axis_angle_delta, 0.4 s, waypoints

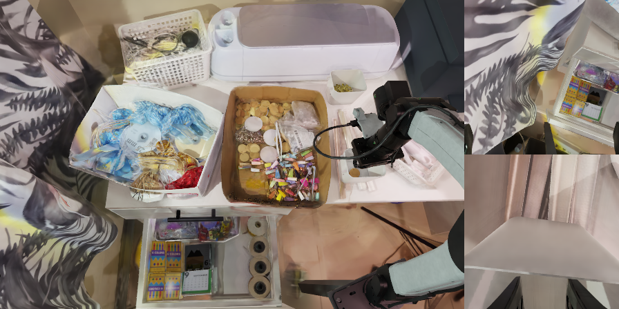R 284 -419 71, 1 1 -100, -18 -98 -1, 32. L 275 361 316, 48 1 -88, 3 -100 0, 98. Camera 147 -10 776, 36 -14 -92, -36 -93 0

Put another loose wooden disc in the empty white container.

right position: 2.2 5.0 5.9; rotation: -0.43 0.90 0.03 0.3; gripper: 3.1
left position: 0.0 0.0 0.0
